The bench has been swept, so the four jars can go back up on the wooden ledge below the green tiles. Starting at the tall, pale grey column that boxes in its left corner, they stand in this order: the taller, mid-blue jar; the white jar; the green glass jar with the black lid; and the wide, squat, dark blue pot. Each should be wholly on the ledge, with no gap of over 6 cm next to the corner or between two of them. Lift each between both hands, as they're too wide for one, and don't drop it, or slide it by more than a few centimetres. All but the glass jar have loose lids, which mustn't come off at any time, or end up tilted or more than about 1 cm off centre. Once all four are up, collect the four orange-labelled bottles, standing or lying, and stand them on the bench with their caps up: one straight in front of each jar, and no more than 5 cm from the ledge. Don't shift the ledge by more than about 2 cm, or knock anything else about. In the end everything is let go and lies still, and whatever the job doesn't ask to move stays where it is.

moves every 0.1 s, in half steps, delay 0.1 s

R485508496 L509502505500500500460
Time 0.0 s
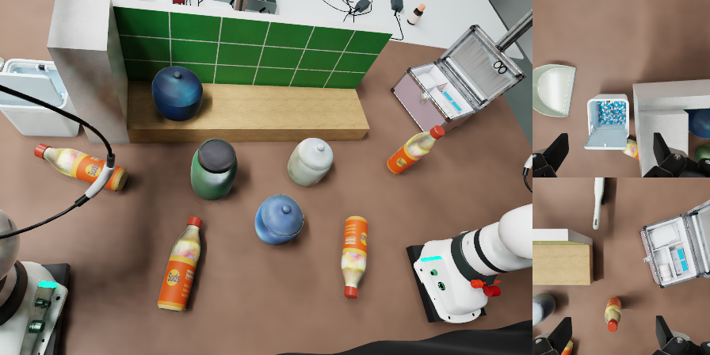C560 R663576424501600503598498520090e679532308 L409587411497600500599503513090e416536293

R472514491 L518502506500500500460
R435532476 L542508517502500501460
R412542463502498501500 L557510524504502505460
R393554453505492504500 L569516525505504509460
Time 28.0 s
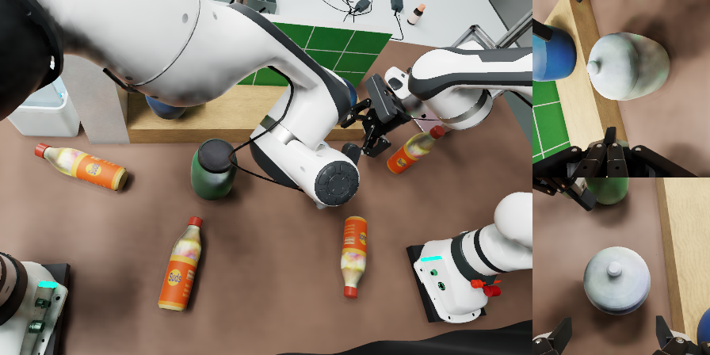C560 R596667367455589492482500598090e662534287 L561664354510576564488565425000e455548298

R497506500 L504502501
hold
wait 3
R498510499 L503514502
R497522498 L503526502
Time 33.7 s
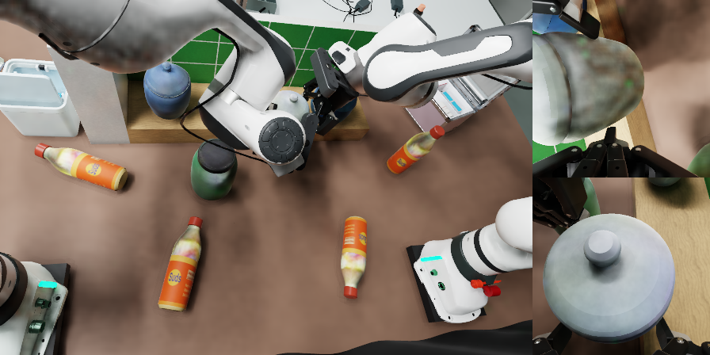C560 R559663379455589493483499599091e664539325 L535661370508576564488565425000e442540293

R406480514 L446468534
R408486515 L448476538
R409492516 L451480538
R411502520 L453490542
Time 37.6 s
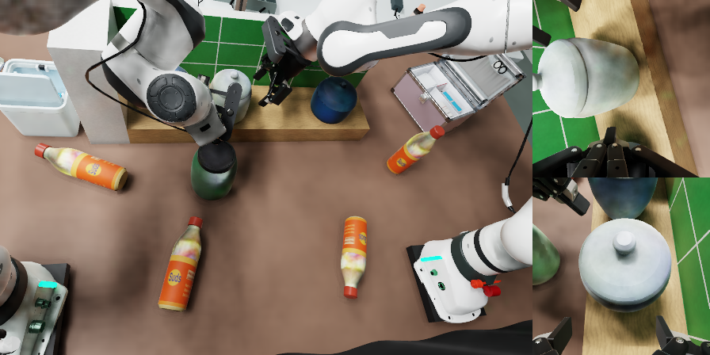C560 R535659390456589491479500598090e654551341 L498658373506574567496567426000e429534276

R487448376500486500500 L487452369508466496500
R478462377500488500500 L486458371508466496500
R469484373500488500500 L483470371508466496500
R464496376500486500500 L486478368506466495500
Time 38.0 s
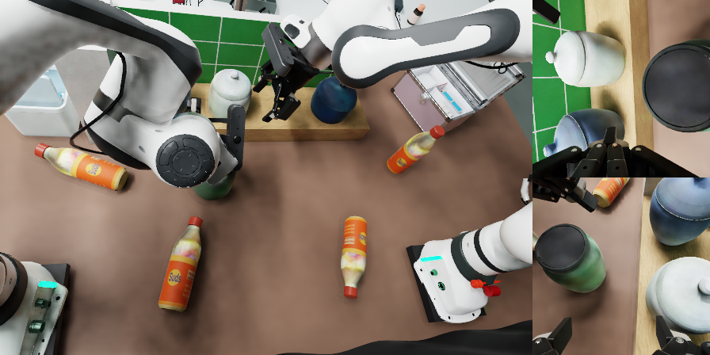C560 R531652367457589486470500595090e655544331 L496651350494571570513570430000e424533254

R471530397500490500500 L489512386505474496500
R476554416 L490542404503484500500
R490560460 L493556450500492500500
R495548486 L499544482
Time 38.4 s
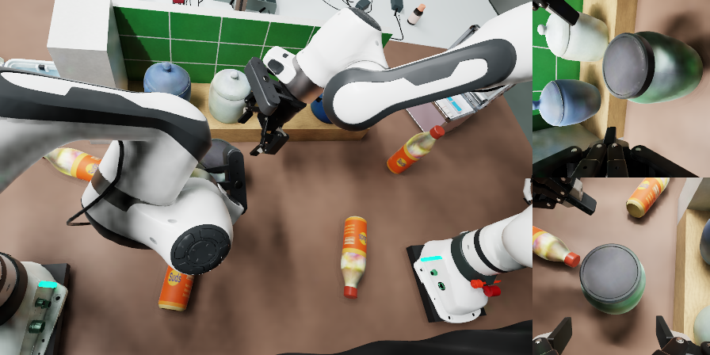C560 R525661348457589484466500594090e652545329 L494658330485569571523572435000e421534245

R502518507 L502516504
R500504503 L503506502
L503496500
hold
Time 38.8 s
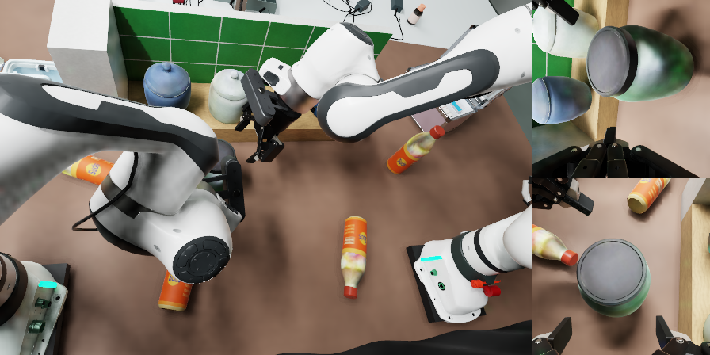C560 R525662349457589484466500594090e650546331 L494659330485569571523572435000e423533247

R504502501
R504502501
hold
hold
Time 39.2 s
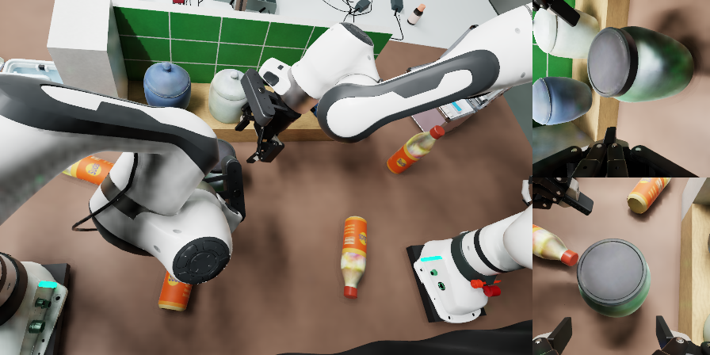C560 R525663349457589485466500594090e650547331 L494659330485569571523572435000e424533248

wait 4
R498510499 L502510501
R498520499 L502522501
R494550498 L505552504500500497500
R491570498 L511572506
R487586497 L514586508
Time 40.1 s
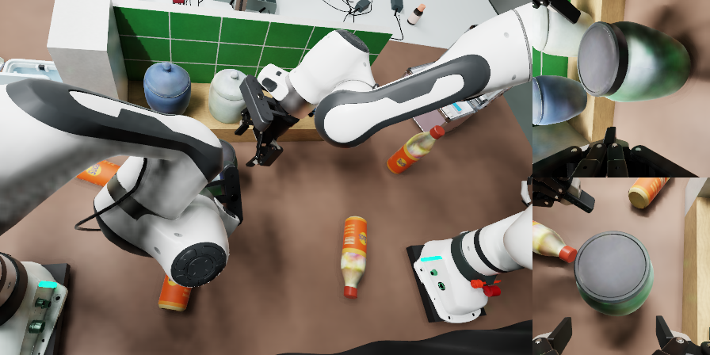C560 R525674348458589484466501594090e646551335 L494670330486569571524572435000e431534260

R486584499 L516584512
R487566500 L515568509
R489550501 L512552507
R487522500 L515524509
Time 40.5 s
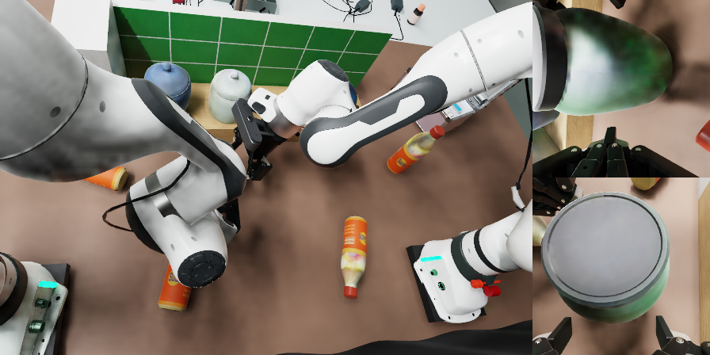C560 R523686348457589484466500594090e640557339 L496683332486569571524572435000e440536279

R482510497 L517510511
R482502494 L517502511
R485504493 L515502509
R488504496 L514504508
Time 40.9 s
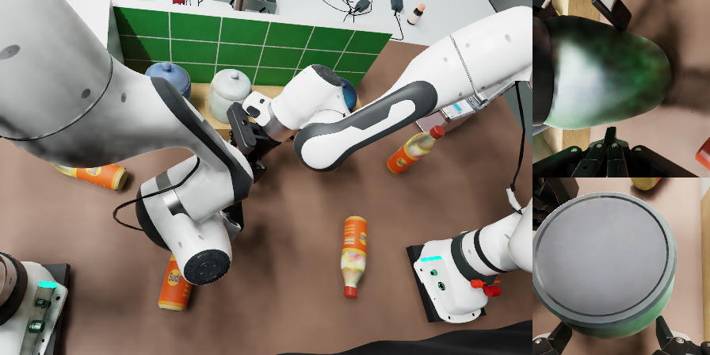C560 R521687347457589484466500594090e638559339 L498683334486569571524572435000e442537284

R486504495 L515504509
R486502492 L517502511
R483502487 L521498511
R484498485 L521494511
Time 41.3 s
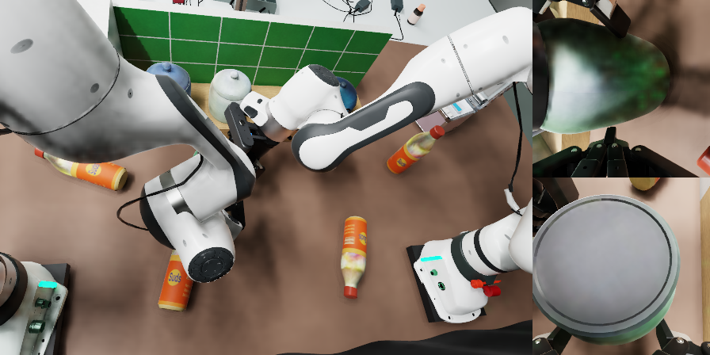C560 R520687347458589485466500594091e637559339 L498684334484569571524572435000e442538286

R484496485 L523490510
R484484485 L523478510
R484472485 L523466510
R484458485 L521454511502504497500
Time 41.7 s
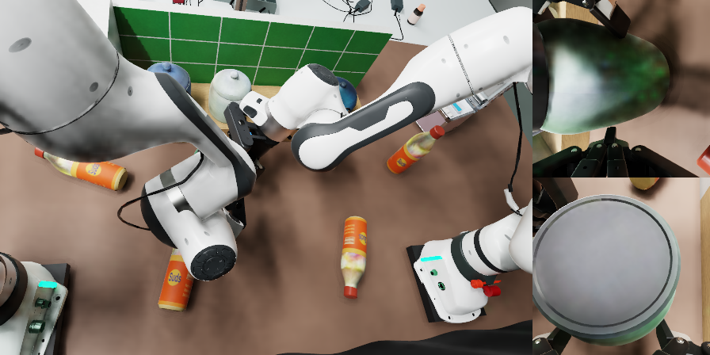C560 R520685347458590485466500594091e638558338 L498682334484570570524571434000e441537283

R485456483 L521452509502504497500
R483466482 L521464509
R482476484 L520474510
R482488484 L520484510
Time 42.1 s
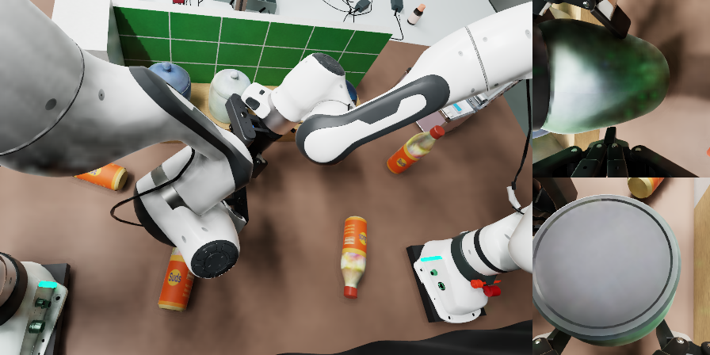C560 R520679347459590485466500594091e640555336 L498676334484569570524572435000e438534276

R482490484 L520488510
R482492484 L521488509
R482492484 L520490510
R482492484 L520490510
R482492484 L520488510
R482492484 L520488510
R482492484 L520488510
R482492484 L520488510
R482492484 L520488510
R482492484 L520488510
R482492484 L520488510
R482492484 L520490510
R484486485 L521484511
R485482486 L521478511
R492470491 L528468516
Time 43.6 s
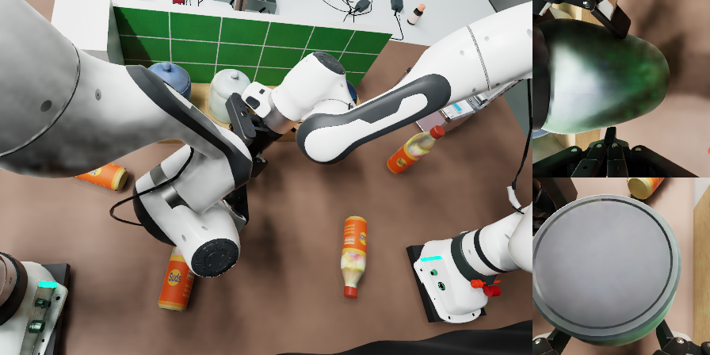C560 R521678348459590485466500594091e642554336 L498675335484569570524572435000e437534273

R496462495 L535460520502504497500
R511458506 L548456532501506496500
R522460514 L558458542501506496500
R532464524498502503500 L568462552501506496500
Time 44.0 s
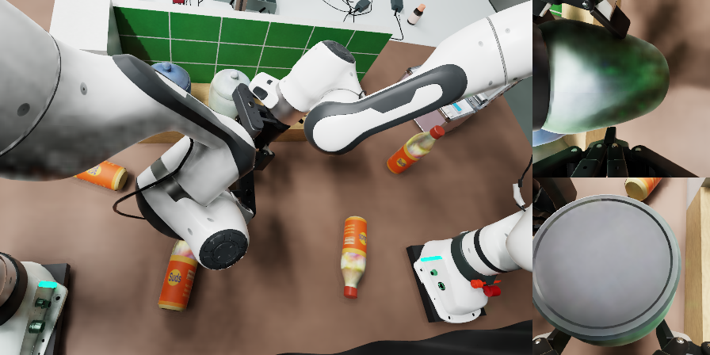C560 R525672352459590486467500594091e646550335 L503669339486569571523572434000e437534272

R536468525498504503500 L571466555501506498500
R536468525499504504500 L573470556501508498500
R536466525499506504500 L571470555501508496500
R535466527499506504500 L570470556501510496500
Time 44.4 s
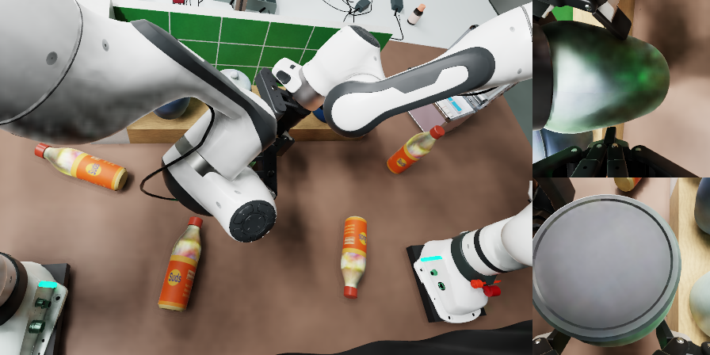C560 R537667361458590487471500596091e655545333 L514663348488569571521572434000e438535279

R535466527 L571472555500510497500
R535468527498504503500 L571472555500508497500
R535468527498504503500 L570472556501508498500
R532468530499504504500 L569472558502508497500
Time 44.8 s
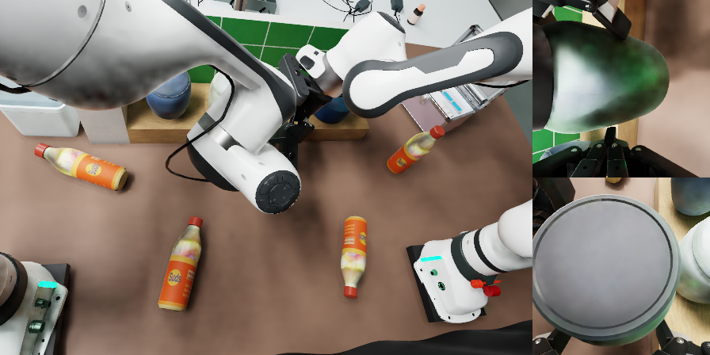C560 R549662371458590489475500597091e662541328 L526658359491569572518572433000e441538288

R532470530499504504500 L570474556501508496500
R530472533498504503500 L568478560501508496500
R529474535498504503500 L566478561500508497500
R524480538498504503500 L564484564501508498500
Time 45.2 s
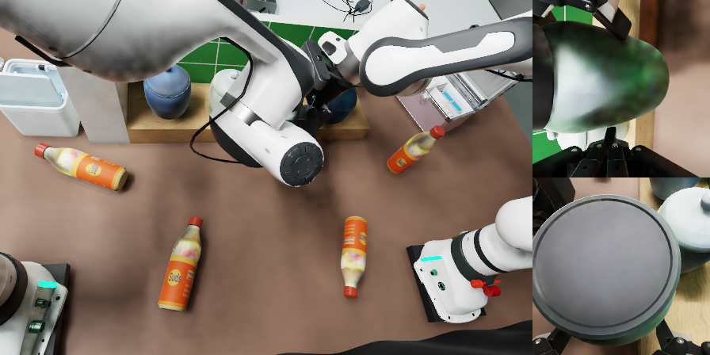C560 R558659379457590491479500598091e666538325 L535655369494569572516572432000e443542296

R521484541499504504500 L562488568501508498500
R515492547 L554496571502508497500
R511496549499502504500 L550500573501508496500
R498508552 L538510575501506496500
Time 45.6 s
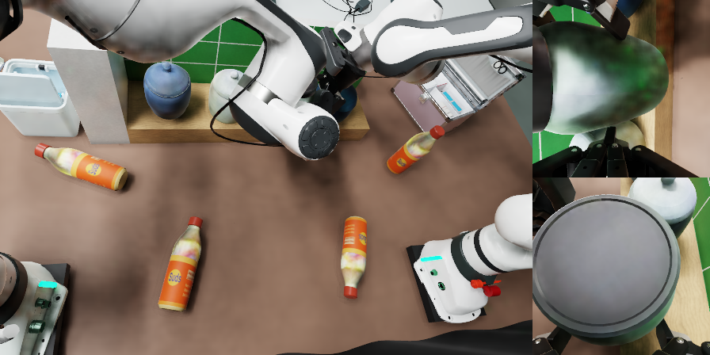C560 R566658391457590493482499598091e668539327 L543655381496569572513572432000e446547305

R490518553 L531520574501504496500
R477524543 L518524565
R472524534 L513522555
R469516517 L510514540
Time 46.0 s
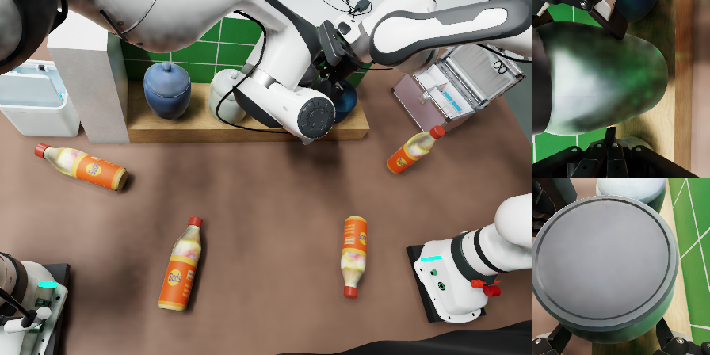C560 R567664403456590493482499598091e669544337 L543661394497570572512571431000e448553312

R470510510 L511510531
R472508501 L513506523
R474508498 L514506518
R475508493 L515506517
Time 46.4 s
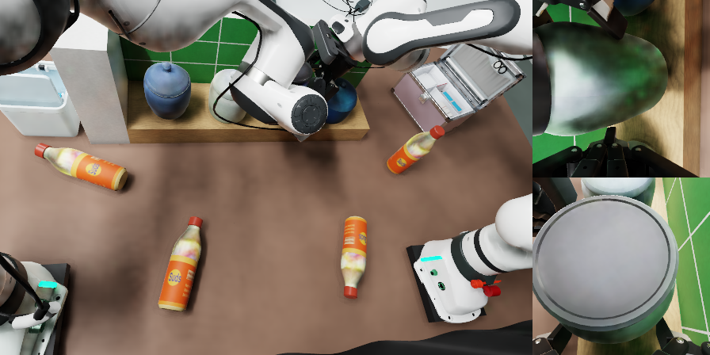C560 R566667405456590493482499598091e668547341 L542664396497570572512571431000e449555314

R476506495 L516504515
R479506494 L515504514
R480508493 L513506510
R486506495 L506504505
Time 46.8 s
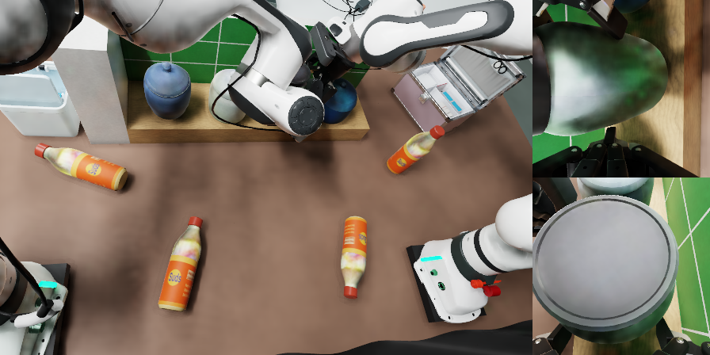C560 R566668406456590493482499598091e668548343 L542665397497569572512572431000e449556315

R492506497 L500506500
R500504500 L491504495
R510502503 L480500493
R510500503 L484498495
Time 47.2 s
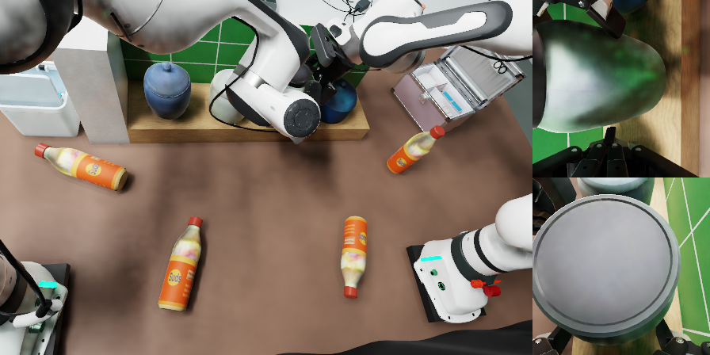C560 R567669406456589492482500598090e668548343 L541666396498569572512572431000e448555315

R506500502 L494500498
R497498498
L502502504
hold
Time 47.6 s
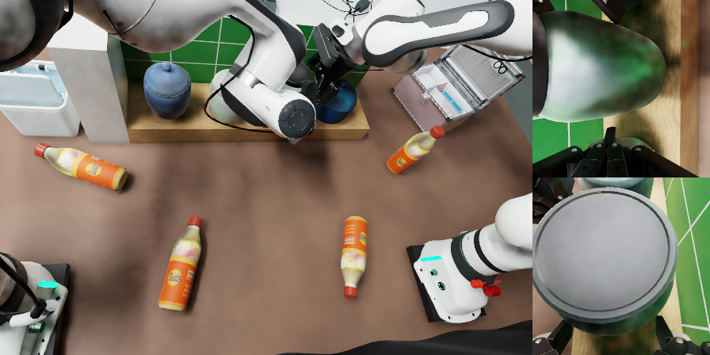C560 R568669406455589492482500598090e669548343 L540666395499569572513572432000e448554314

hold
hold
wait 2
R504494501498502499500 L497494490
R509486502 L497486480
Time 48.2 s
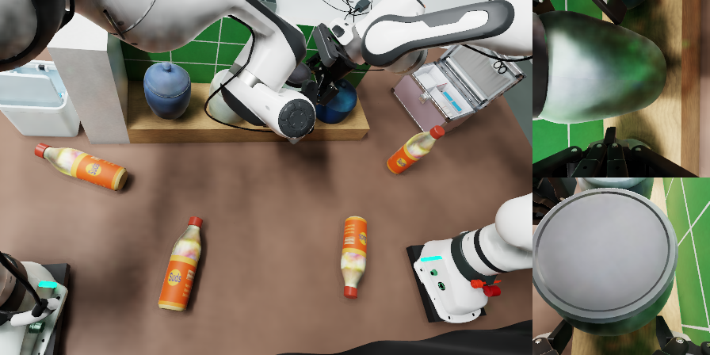C560 R568669407456589492482500598090e669547341 L540666395499569572513572431000e447552312

R518468499501506496500 L490466454
R524456498500508493500 L483448437501500498500
R531444486501520483500 L467430419502498497500
R529440479501532476500 L454424412502498494500
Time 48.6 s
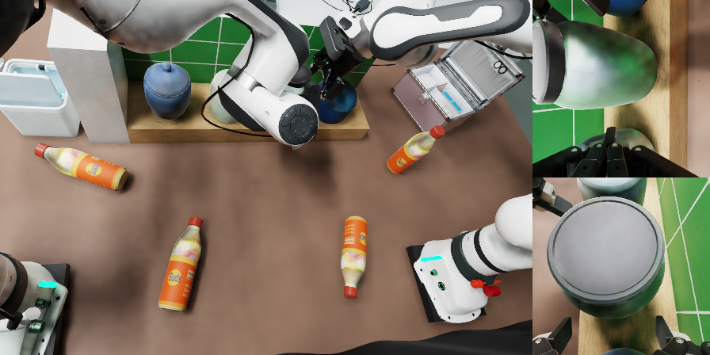C560 R573659406462593497494501600090e668542332 L537654382500568573514572432000e442544299

R520450467503542467500 L437428421500500493540
R510464457504546462500 L430434434499504492540
R503482454504548462500 L419446448493508490540
R497490452504552465500 L415452453487512490540
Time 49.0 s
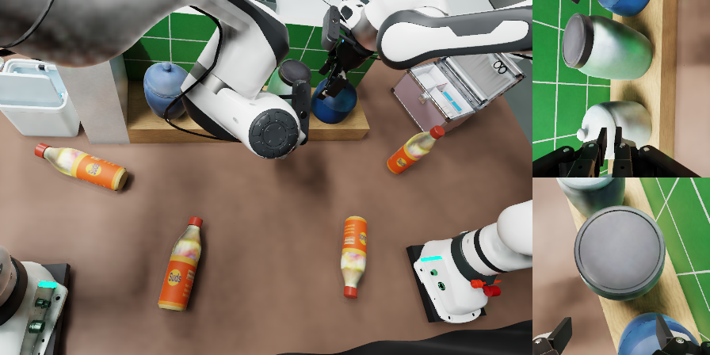C560 R575652397484599506523498597090e665537321 L526643370507569572516571431023e434535277

R489500446503548470500 L408460459480516490540
R485508443504544472500 L412470463477520490540
R490508470501526486500 L445484476483514492540
R493510480503516492500 L455494476482512494539
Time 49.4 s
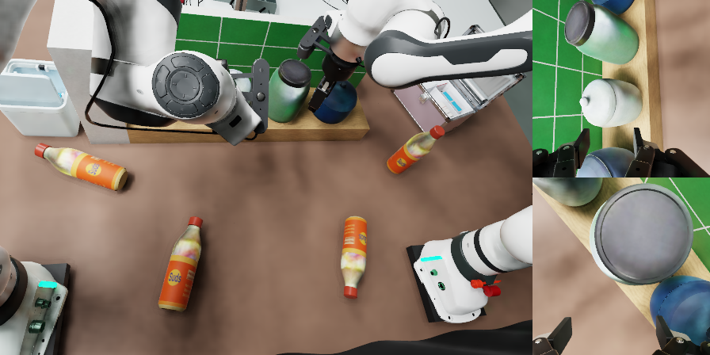C560 R572652385505600509549490587090e661537319 L509636363519576562512560421061e423532255

R497512478503520492500 L458492473479516494530
R490520457503522490500 L433490469473520492520
R484520455505520491500 L430492466475522491511
R489524461505520494500 L434502457470526490500
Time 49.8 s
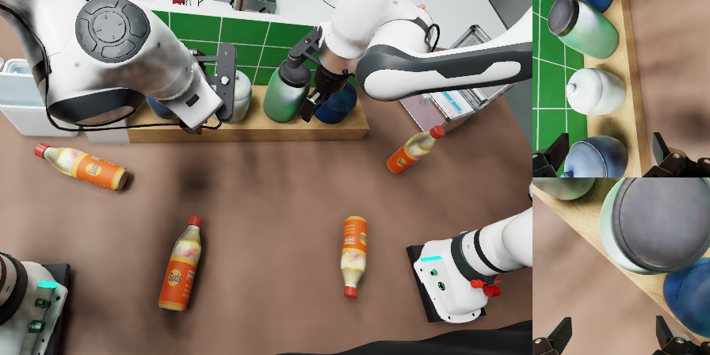C560 R571656378512599509562485577090e658538319 L496636357531585543502545411090e401535254

R490530457508522493500 L430506456466528489500
R488536443508522493500 L413518443458534486500
R490538437509524495500 L405522437453536482500
R494540435511524496500 L400536433455536480500
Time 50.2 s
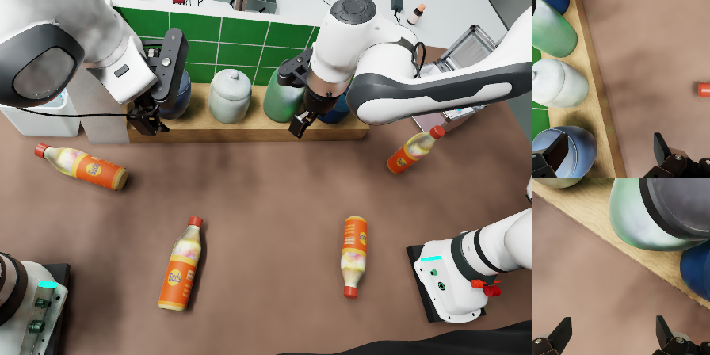C560 R569663365518598512574479564090e655539319 L477640346545589508483518403090e378544254

R496540436512524494500 L402542434459534478500
R502538436512526494500 L408554439466526479500
R503536437513528493500 L407560447471522478500
R514532435516532492500 L407570457480516480500
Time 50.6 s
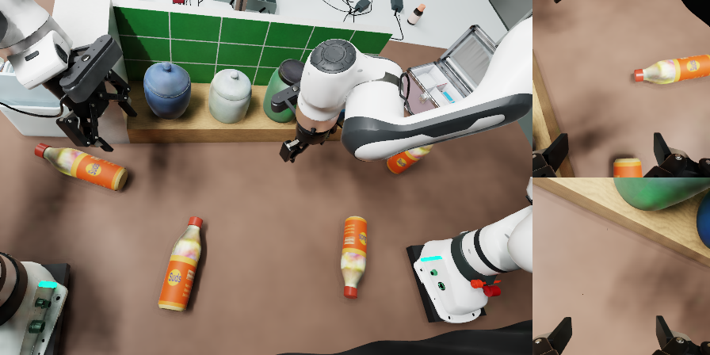C560 R570670351526595516584470546090e652540317 L457652334556580479466499406090e365553252

R519530429518534493500 L408576465487512480500
R531528420518538493500 L408582485502504481500
R541526413519542495500 L411586497509498482500
R557522403520544497500 L422582516519492485500
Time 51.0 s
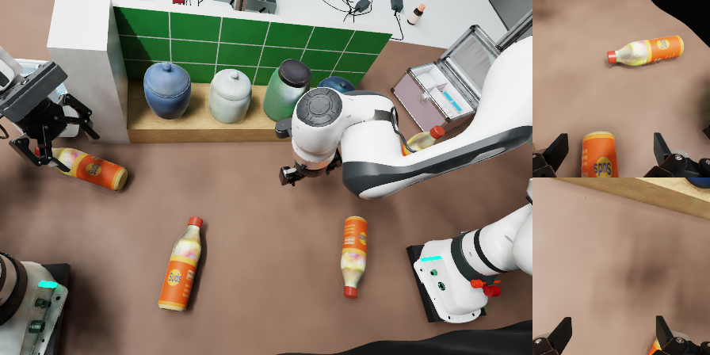C560 R576675336535592518591462519090e650540313 L439667331564574478465503407090e362556249

R565518396520542500500 L431578528527492488500
R575514396518534503500 L450560539529490492500
R575514399516528505500 L461550538528490494500e468538493
R580512403514520505500 L479532537524494495500e469538494
